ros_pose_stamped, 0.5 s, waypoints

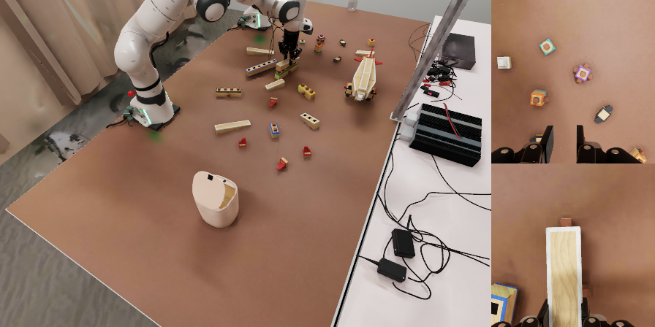R 385 80 70, -2 -1 -100, 97 -26 -2, 32. L 452 453 311, 0 0 -100, 27 96 0, 26. Camera 861 -1146 848, -33 52 -78, 87 50 -3
right_pose: {position: {x: 0.3853, y: 0.0799, z: 0.0701}, orientation: {x: -0.793, y: -0.609, z: 0.011, w: 0.004}}
right_gripper: {position: 0.0318}
left_pose: {position: {x: 0.4520, y: 0.4532, z: 0.3108}, orientation: {x: 0.138, y: 0.990, z: -0.002, w: 0.003}}
left_gripper: {position: 0.0258}

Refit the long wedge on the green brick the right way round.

right_pose: {position: {x: 0.3833, y: 0.0784, z: 0.0705}, orientation: {x: -0.794, y: -0.608, z: 0.012, w: 0.006}}
right_gripper: {position: 0.0002}
left_pose: {position: {x: 0.4518, y: 0.4533, z: 0.3109}, orientation: {x: 0.138, y: 0.990, z: -0.001, w: 0.003}}
left_gripper: {position: 0.0253}
